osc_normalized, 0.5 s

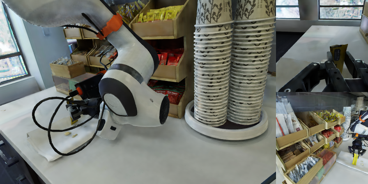R 455 47 78, -18 98 -12, 98 18 -1, 28. Camera 206 -510 333, 66 65 -38, 66 -74 -12

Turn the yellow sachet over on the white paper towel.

[-0.020, 0.001, 0.007, -0.001, 0.020, 0.000, -0.54]
